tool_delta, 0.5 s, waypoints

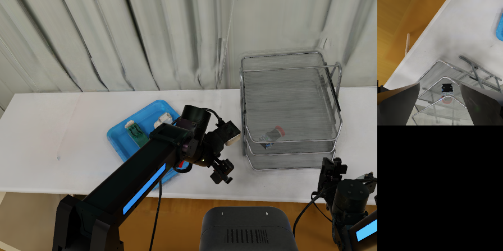R 265 790 416, 4 35 94, 3 -94 34, 38. L -13 712 406, 42 87 26, -53 0 85, 55. Camera 916, -11 80 60, 99 14 0

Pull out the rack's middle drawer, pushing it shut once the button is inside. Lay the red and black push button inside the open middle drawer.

R508495500502505498499 L500500500500500500501
